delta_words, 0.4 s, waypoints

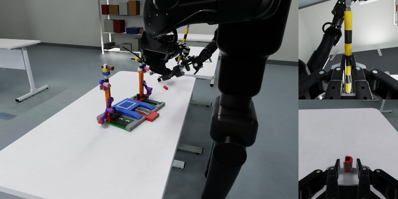R 74 449 1378, -83 47 30, 34 0 94, 36. L 150 164 994, 51 2 86, -84 -21 50, 11. Camera 470, 0 40 92, 100 0 0

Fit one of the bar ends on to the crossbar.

R right 0 tipaway 0 close 36 L right 0 tipaway 0 close 11
